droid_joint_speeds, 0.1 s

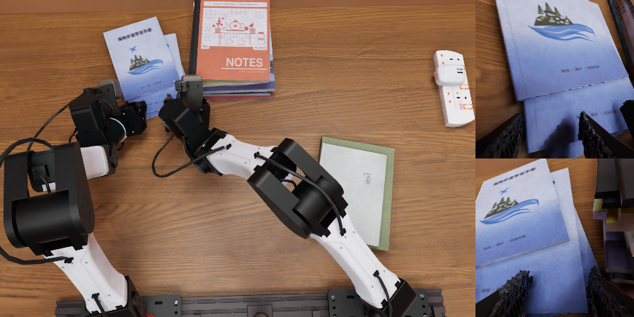R joints 47 145 95 14 25 33, 485 162 25, 83 27 -48, 17 -95 -25, 44. L joints 10 116 48 29 22 -11, 464 271 25, 77 -24 -59, 0 -92 38, 43. Camera 32 35 897, 32 -1 -95, -3 -100 0

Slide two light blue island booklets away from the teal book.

[0.17, -0.35, -0.52, 0.15, -0.10, 0.16, 0.52, 0.06, -0.23, -0.42, 0.19, 0.12, 0.03, 0.52]
